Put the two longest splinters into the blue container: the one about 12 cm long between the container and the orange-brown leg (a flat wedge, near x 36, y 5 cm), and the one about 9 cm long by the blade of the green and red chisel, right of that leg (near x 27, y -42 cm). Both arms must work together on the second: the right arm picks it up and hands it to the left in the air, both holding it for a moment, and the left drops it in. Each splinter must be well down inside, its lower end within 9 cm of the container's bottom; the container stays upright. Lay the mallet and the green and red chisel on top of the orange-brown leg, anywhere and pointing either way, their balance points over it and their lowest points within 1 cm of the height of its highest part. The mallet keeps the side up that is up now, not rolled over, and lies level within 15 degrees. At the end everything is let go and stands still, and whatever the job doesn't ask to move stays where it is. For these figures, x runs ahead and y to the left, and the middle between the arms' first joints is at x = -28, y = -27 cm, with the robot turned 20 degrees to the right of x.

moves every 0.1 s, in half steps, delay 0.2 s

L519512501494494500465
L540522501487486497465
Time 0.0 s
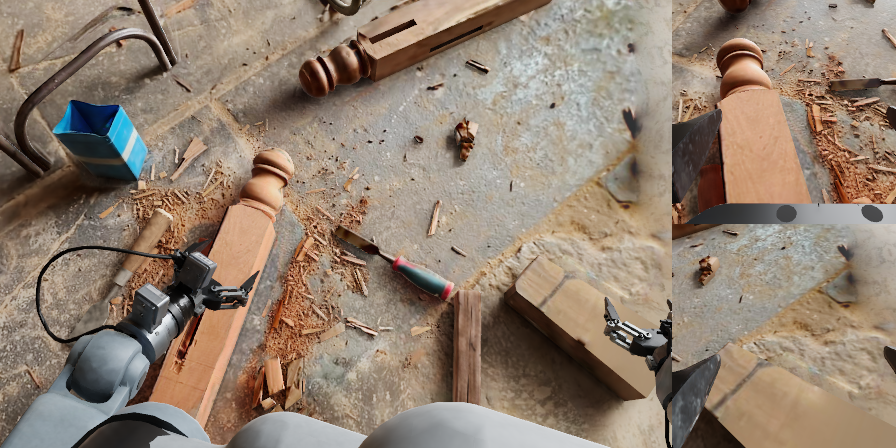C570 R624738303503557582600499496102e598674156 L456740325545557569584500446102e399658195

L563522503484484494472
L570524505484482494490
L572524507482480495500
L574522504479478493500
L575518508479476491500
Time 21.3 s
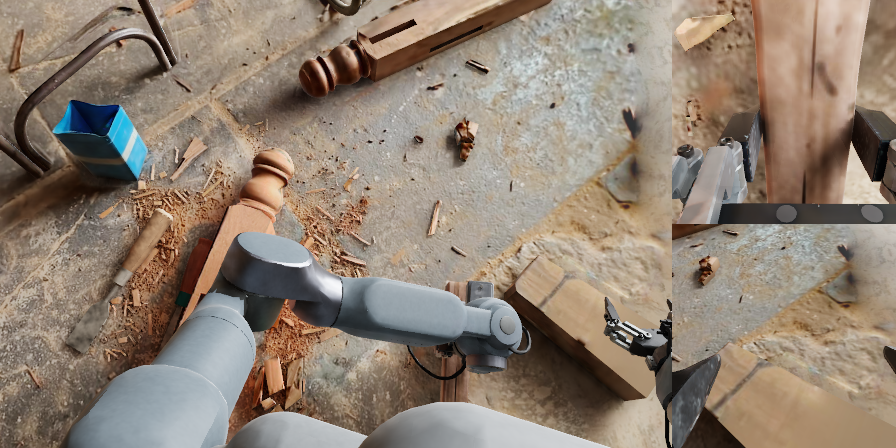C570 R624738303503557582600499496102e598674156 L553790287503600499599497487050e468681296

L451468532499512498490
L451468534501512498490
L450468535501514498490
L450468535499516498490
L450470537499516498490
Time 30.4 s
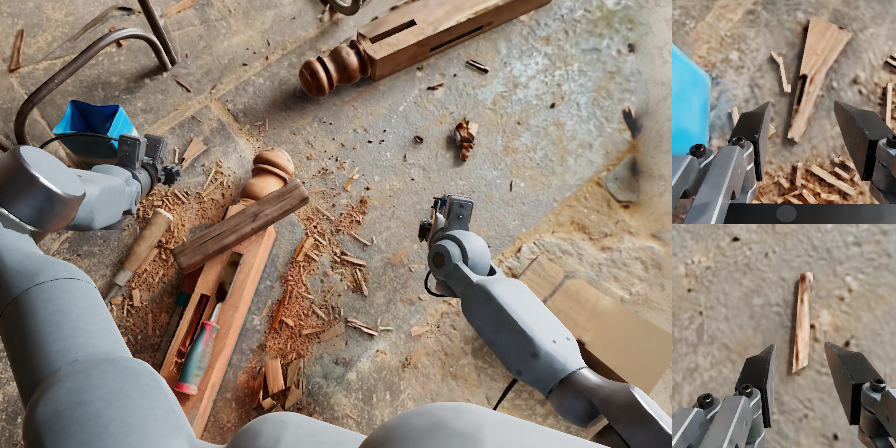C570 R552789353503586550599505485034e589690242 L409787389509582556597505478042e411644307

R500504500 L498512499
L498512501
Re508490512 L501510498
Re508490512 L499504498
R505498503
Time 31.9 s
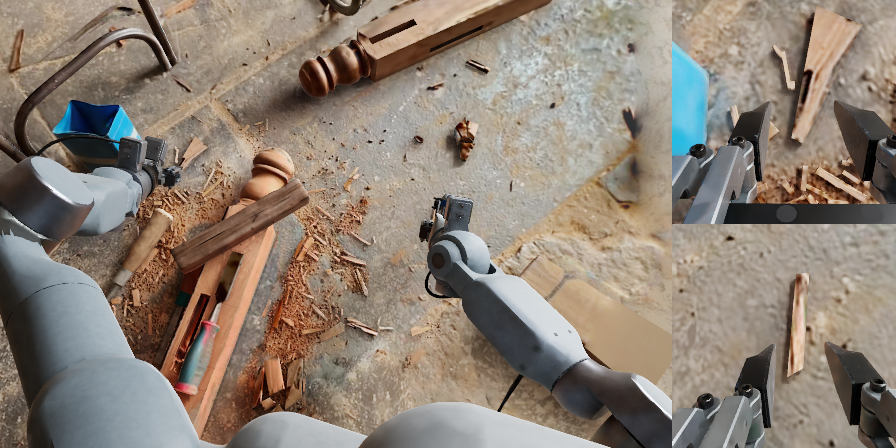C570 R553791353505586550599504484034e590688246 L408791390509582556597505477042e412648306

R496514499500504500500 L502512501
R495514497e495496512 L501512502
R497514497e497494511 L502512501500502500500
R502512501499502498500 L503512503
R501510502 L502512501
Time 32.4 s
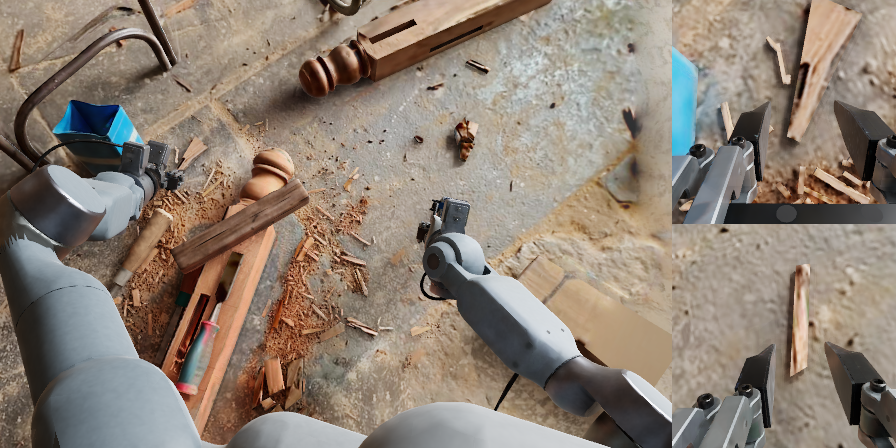C570 R553794353506586550598504482034e588688247 L409794390510582556597505476042e414652305

R494510502 L501512502500502500500
R496514501 L500514500
R496512499 L500512500
R496510499 L501510502
R496510499 L501508502
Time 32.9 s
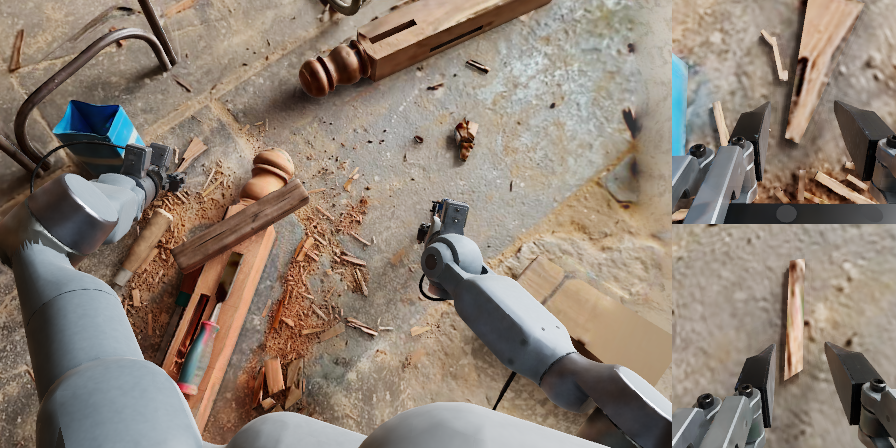C570 R553797353507587550598504480034e586688248 L409797390510582556597505475042e417656304

R494510500 L501508502
R494510500 L502510499
R500500500 L500500500
R500500500 L500500500
hold
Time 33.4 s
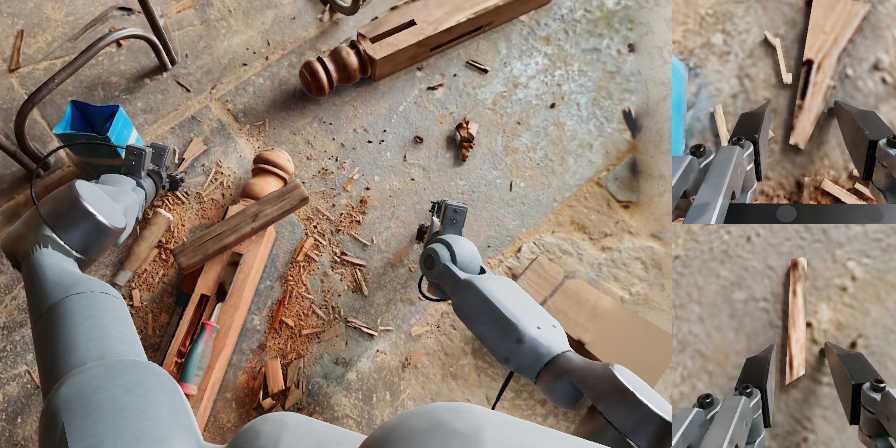C570 R553798354507586550598504480034e585688249 L408798391510582557597505475042e418658304

hold
R496500499500500500466 L502502499502500499460
R496500499500500500466 L502502499502500499460
R496500499500500500476 L502502499500500500469
R498500499500500500489 L500500500500500500486
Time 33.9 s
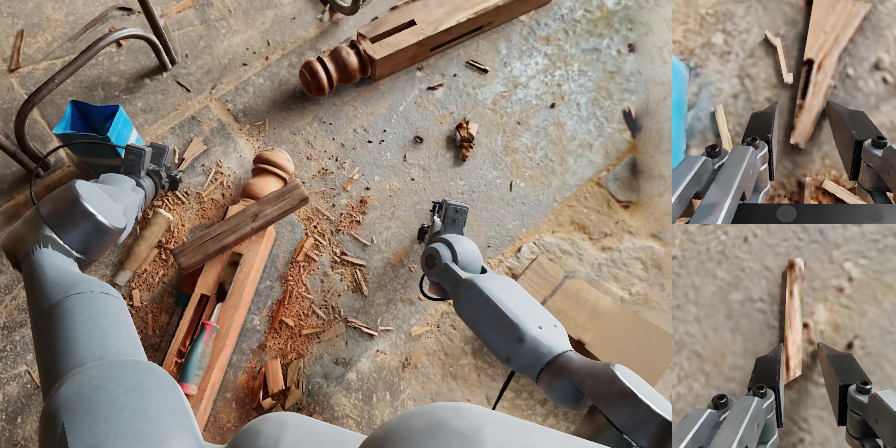C570 R553798354507586550598504480011e585688249 L408798391511582557597505475015e418659304

R498502499500500500489 L501498502500500500486
R499502498500500500489 L502498501500500500486
L502500501
L499500498
hold
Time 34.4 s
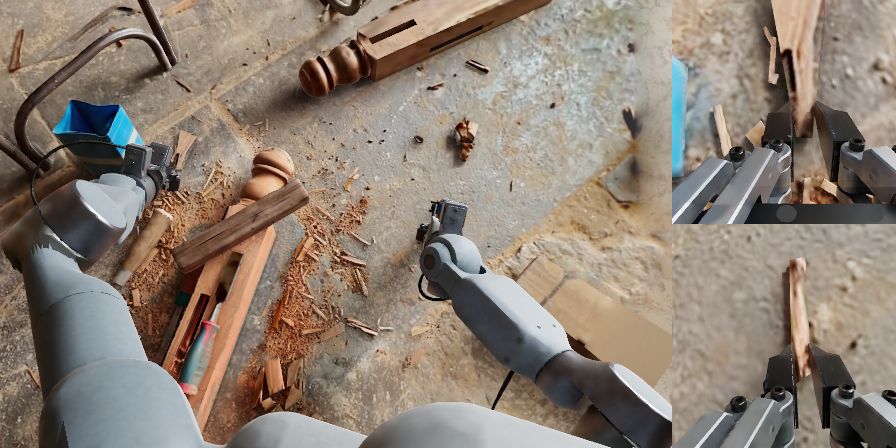C570 R553798354507586550598504480011e586688249 L409798391510582557597505475016e417656304

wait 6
R492480500 L501476502501502502490
R485462498 L501452502500506506490
R465446501 L503430503498516515490
R451444501 L512424499495526520490
R441448498507496502490 L516424498494528523490
R439450498510494506490 L512426499492528525490
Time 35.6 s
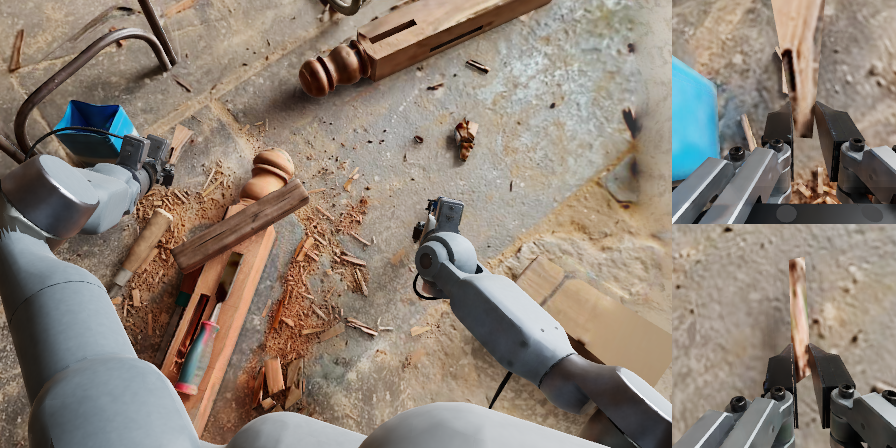C570 R548790353508587549598503480011e587689247 L408786391508584554592515464016e412644307

R443456495514490504490 L515430500494528523490e473426499
R447456496518488505490 L511432501494528523490e471434494
R444458493518486505490 L509438502494526524490
R442458493518486505490 L516440506496528524490
R438456495521486507490 L513444503496528524490
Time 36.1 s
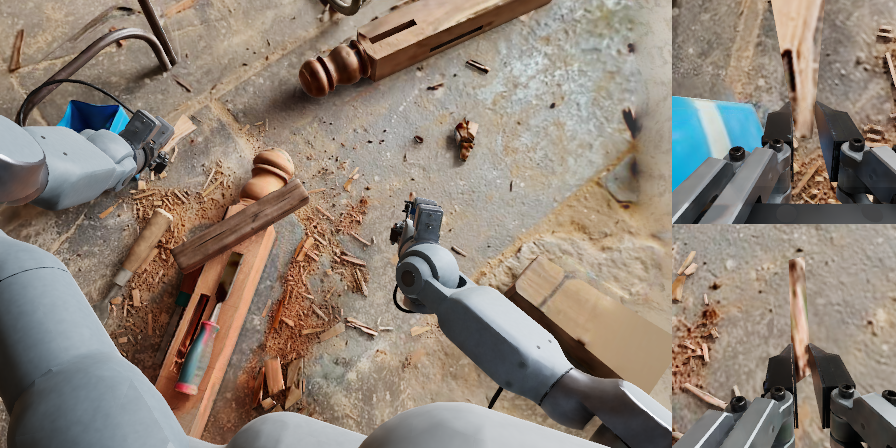C570 R535780351500580560599508489011e589690243 L408769390500588548574532441016e406624309

R440458494521484509490 L506446498494528524490
R443460491523482508490 L506448500494528524490
R446458492525482508490 L509448504494528524490e498458499
R443460491525482508490 L511452503495528526490e501462498
R442460492527480507490 L512452505496528524490
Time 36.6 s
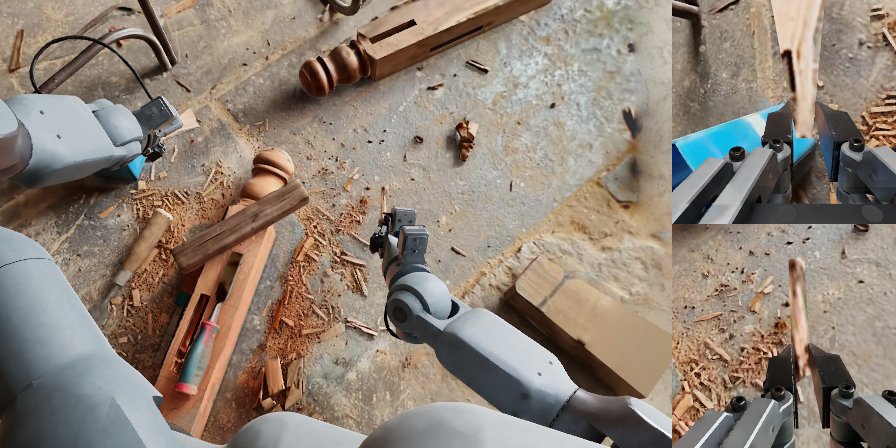C570 R520770350486566574599515506011e593690238 L409756390492589544546543422016e407612310

R443462491527480509490 L509454502494528524490
R445464490527480509490 L507452502494528524490
R448464492527480509490 L505452505495530526490
R448464492529480506490 L504454505495530526490
R450466491529480506490 L499454504495528526490
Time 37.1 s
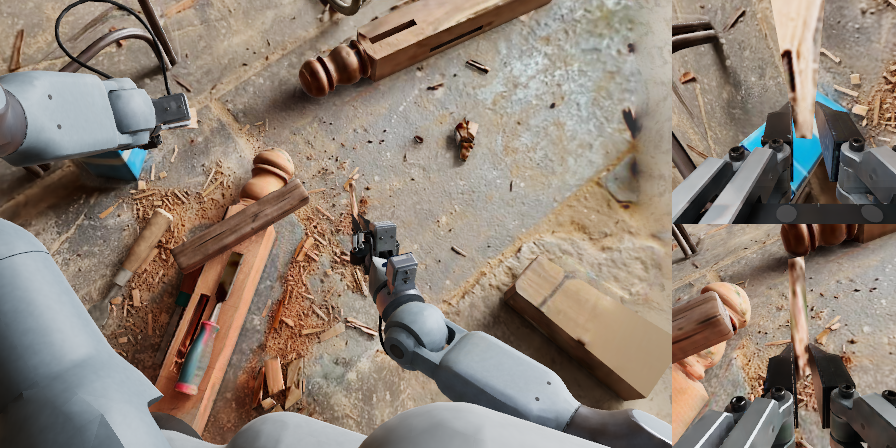C570 R505759348467544584594519528011e595691235 L411745391483588544515546413016e410601311

R448466492527480507490 L493454504495528526490
R448464494525480508490 L485454506495528526490
R446464494525482508490 L479456508493528527490
R449462496524484506490e476508505 L472458510493528527490e514470498
R447460496523484506490 L468460511495530526490e505476495
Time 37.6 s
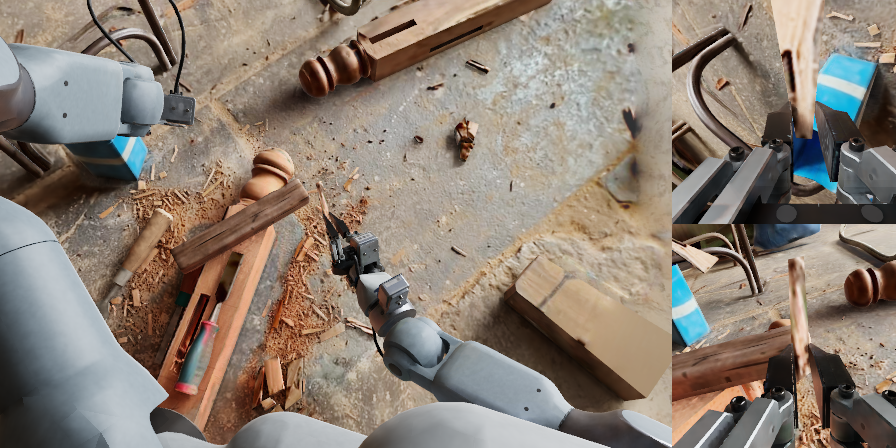C570 R492750345450520584586516548011e593691236 L408734392474586545481541411016e416592313

R451462497521486507490 L461464509497526526490
R449460498520486505490 L457468508495528526490
R449460496519488503490 L453468511495528526490e498486492
R449456498518488505490e469510500 L444470509495528526490e484492486
R449458496516488504490e468512497 L441474510494526524490
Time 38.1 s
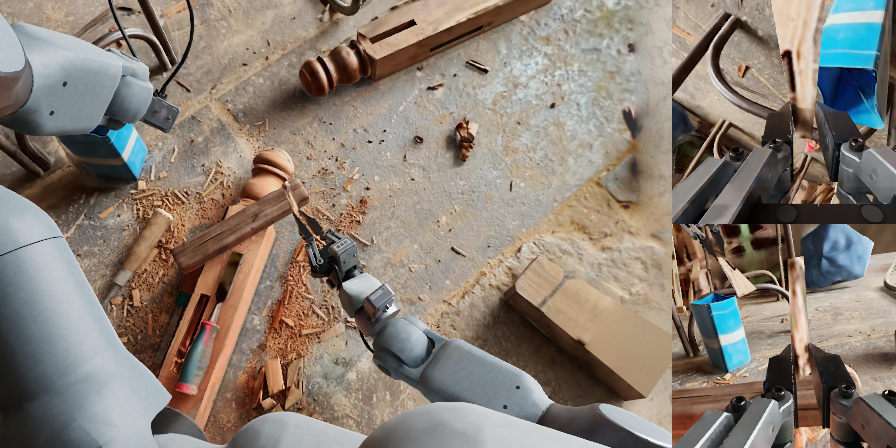C570 R478740343438502579579510561011e587693238 L399725395466580549449528419016e419586312

R454458498514492504490 L437474512495526526490
R460460499509496504490 L430476518497526526490e478504488
R465466500 L428484516496526524490e462514484
R475474499 L445518511497518518490
R477476498e489506491 L468542511498514515490
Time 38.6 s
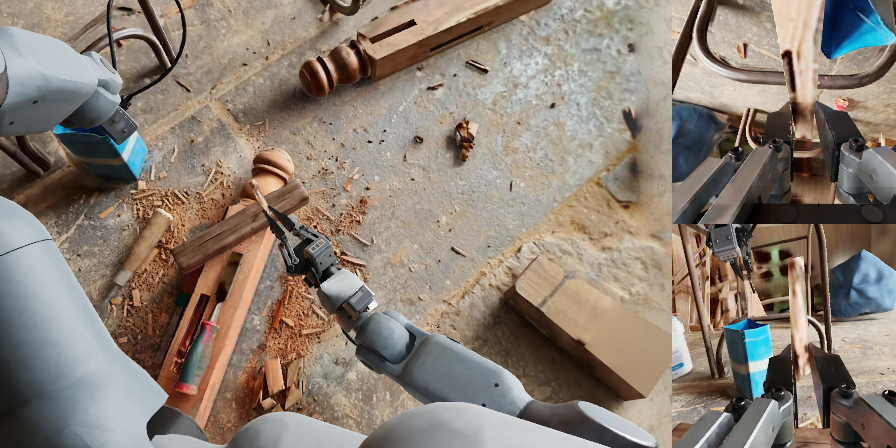C570 R467732341433494574574506567011e581694238 L383720397462575554426510433016e416587311

R485482500e490506488 L487560504498508509490e479560508
R490484503 L495562504e471564500
R495490504 L499562504
R497492505 L502554506
R501494504 L499536504
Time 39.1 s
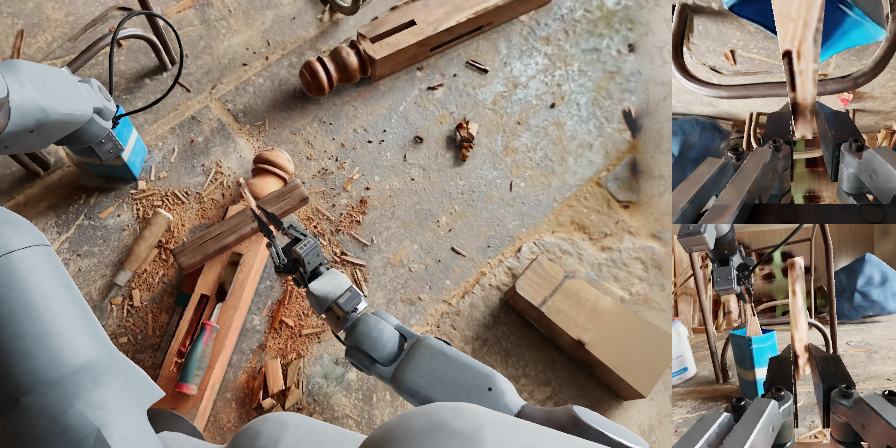C570 R464729341433493574574506567011e580695237 L379734398460573555422504438016e412598312

R502496506 L502528506e494532502
R502496506 L502526508e494530502
R502496506 L499528504
R501496504 L497522505
R501496502 L500514506
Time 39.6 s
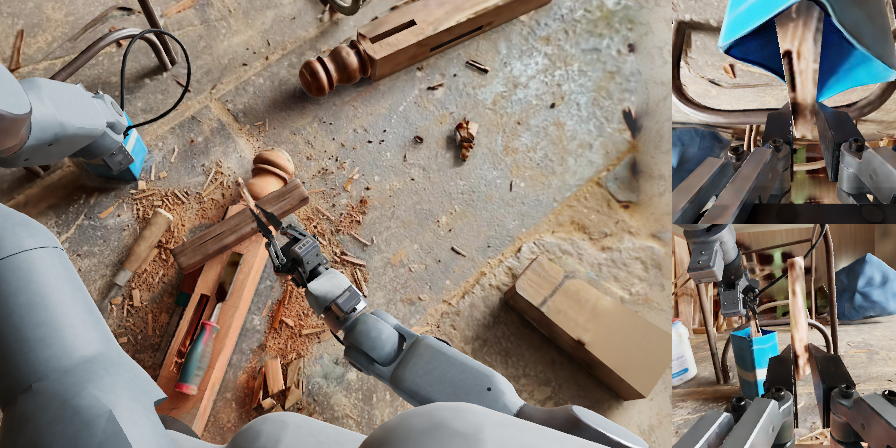C570 R464728341433493574574506567011e579695237 L379743398460573555422504438016e412606313

L502512506
L502512506
L502510506
Re495504491 L502508506
Re495504491 L502510506
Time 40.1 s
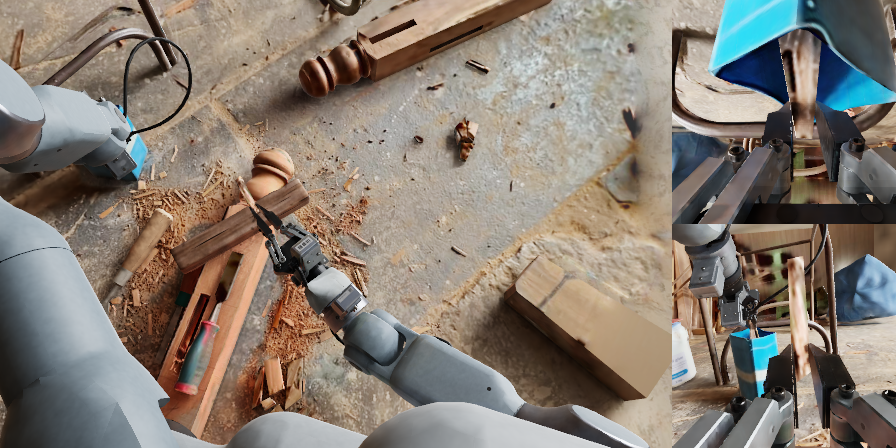C570 R464728341433493574574506567011e579695237 L379746398460573555422504438016e413610314

L502506506
L502500506
L502496508
L504498507
L504498507
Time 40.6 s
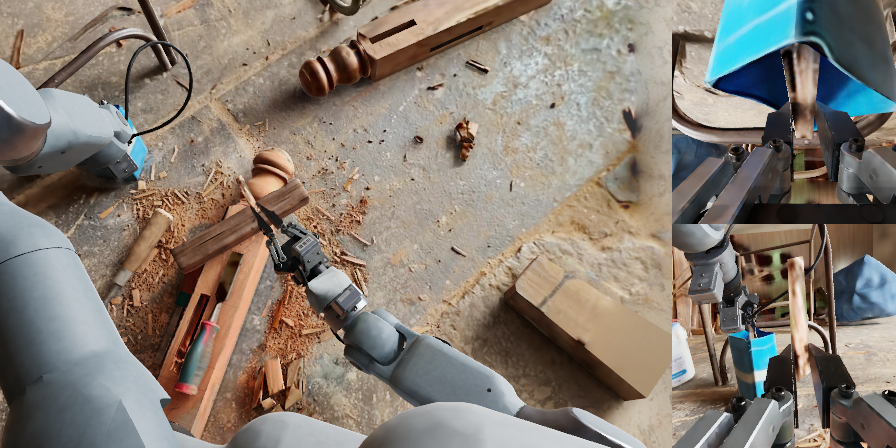C570 R464728341433493574574506567011e579696236 L379748398460573555422504438016e414611315

L502498506
L501498504
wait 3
L500500500500500500514
L500500500500500500513
L500500500500500500511
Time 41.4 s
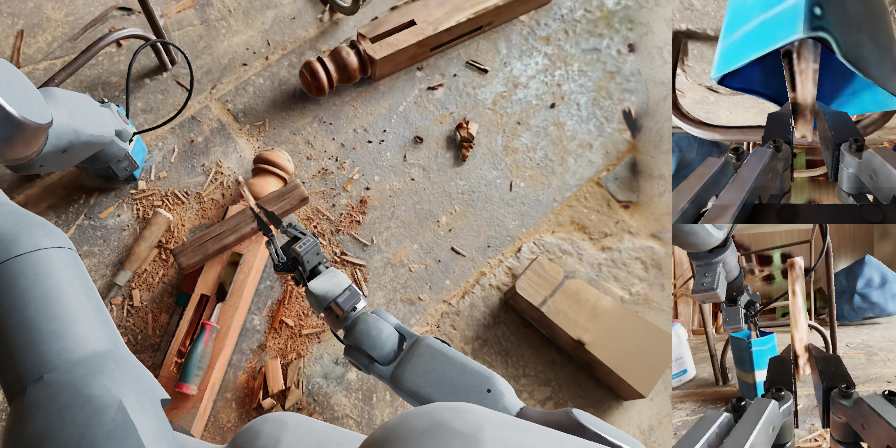C570 R464728341433493574574505567011e579696236 L379747398460573556422504438016e414611315

hold
hold
hold
hold
L500476500
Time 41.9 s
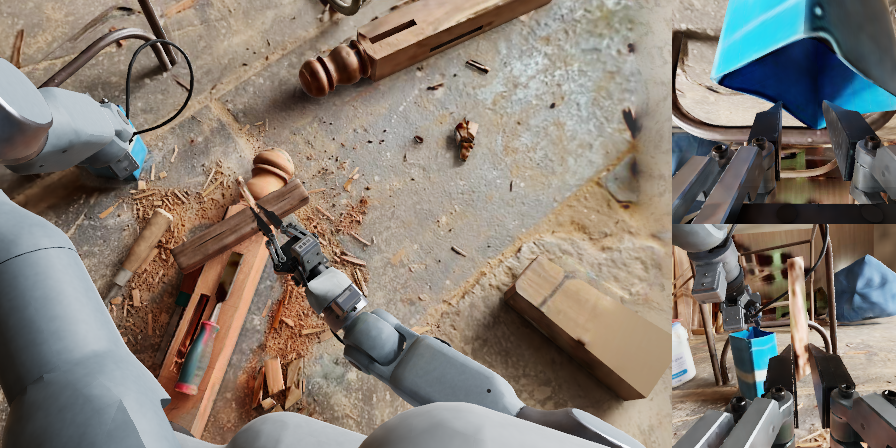C570 R464728341433493574574505567011e579696236 L379747398460573556422504438027e413610314

L500452500
L514442492498492492500
L531446479494482485500
L552460471491478482500
L562472470490478480500
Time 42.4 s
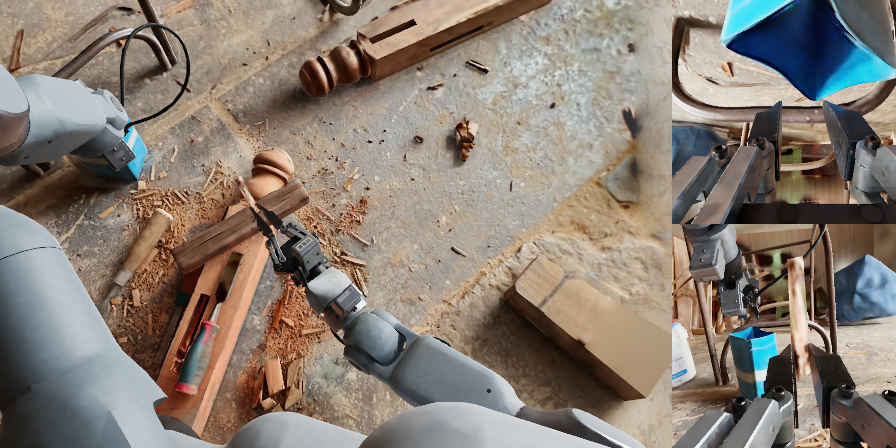C570 R464728341433493574574505567011e579696236 L381738397460576552426506433027e411603312

L567482465490476478500e479476479
L565482465491474476500e477482477
L566484467491472474500
L562482470489472476500
L557482474489472476500
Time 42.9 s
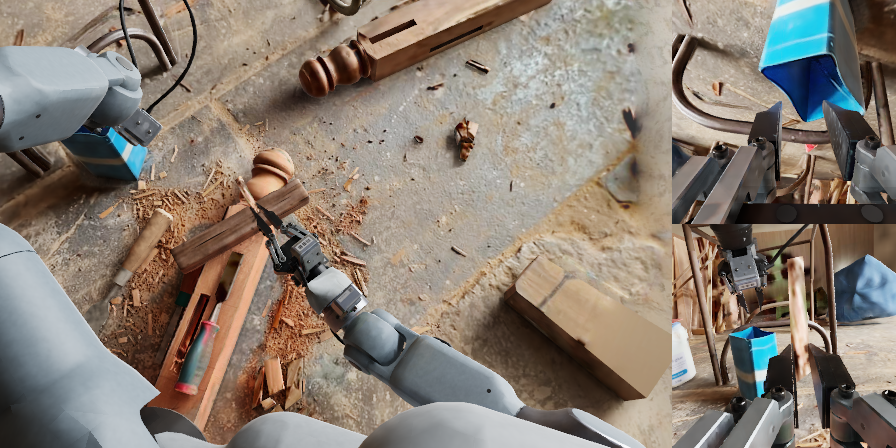C570 R464728341433493574574505567011e579696236 L395732388465587535446512417027e407595308

L555484474489472476500
L549484474489472476500
L546482479492472477500e479506483
L540482480492472477500e476510482
L542482480489470476500
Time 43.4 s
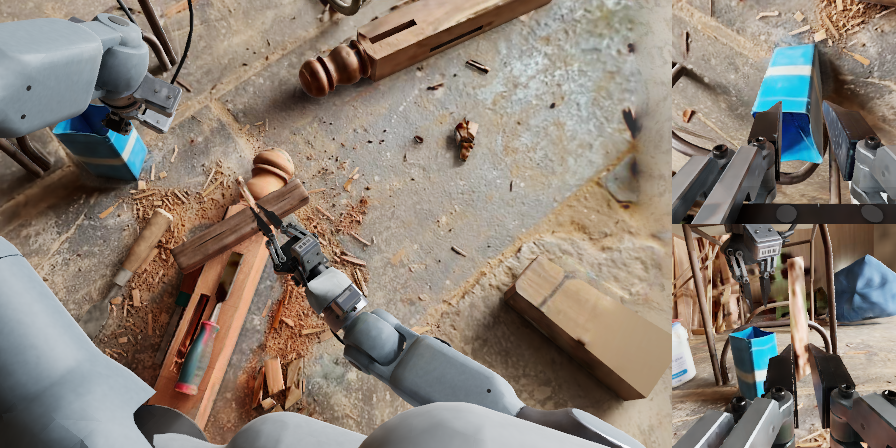C570 R464728341433493574574505567011e579696236 L408729380477596518472511405027e404594305

L540482480489470476500
L539482483492472477500
L536484480492472477500
L538482479490470478500
L538482479489470476500
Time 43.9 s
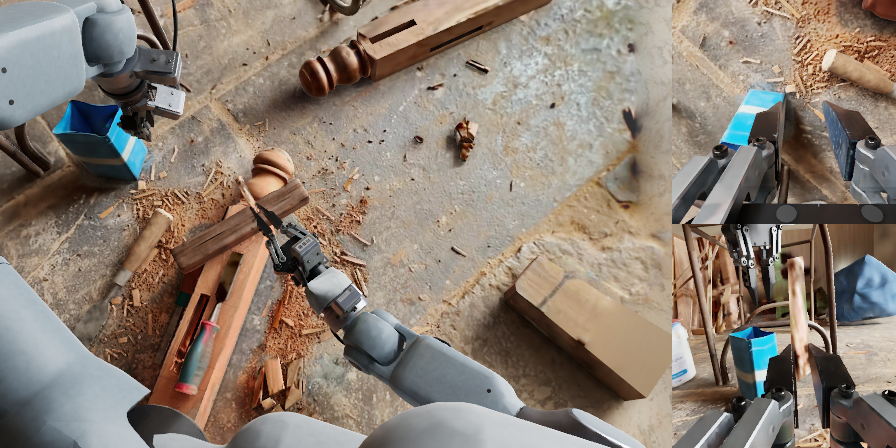C570 R464728341433493574574505567011e579696236 L419725374495600504499504400027e400596301

L538482481489472476500
L537484477490470478500
L540482478490470478500e473520477
L542482474489472476500e472522473
L546482472489472476500
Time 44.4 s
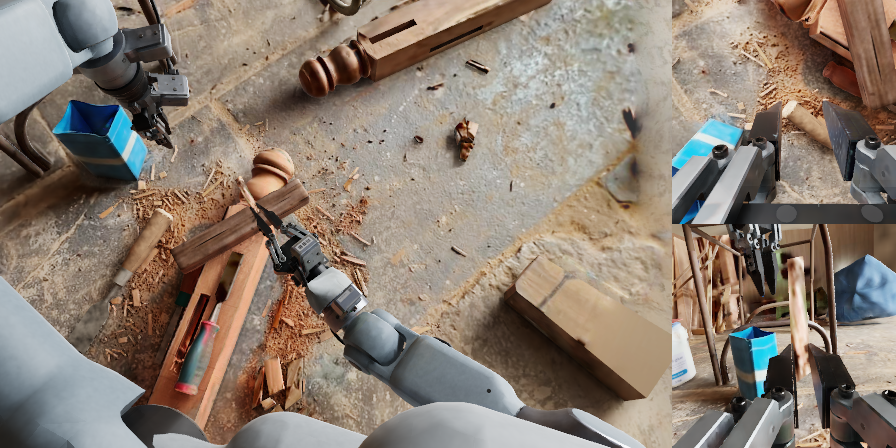C570 R464728341433493574574505567011e579696236 L429721368515599495526491404027e395598297

L547482468490472478500
L551480467489472476500
L555478466489472476500
L557476465490472478500
L560476462490474478500
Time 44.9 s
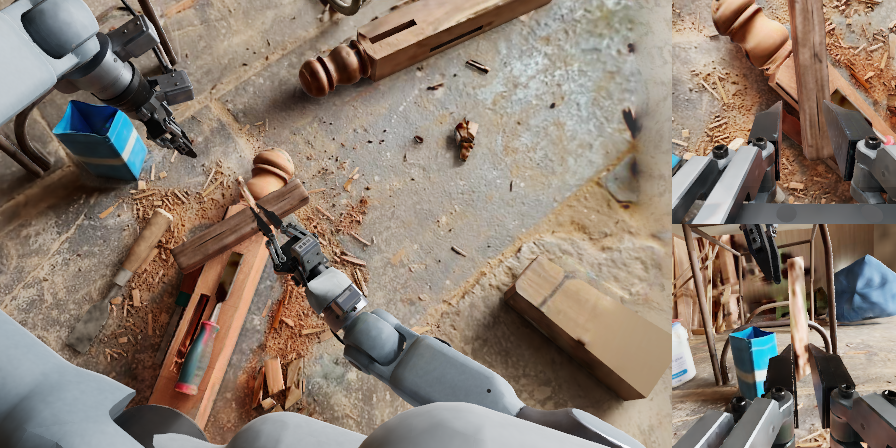C570 R464728341433493574574505567011e579696236 L441716360537593492547474415027e388603290

L561476460492476477500
L559484459492478479500
L554488462493482483500
L539492470495488489500
L527508478496494493500
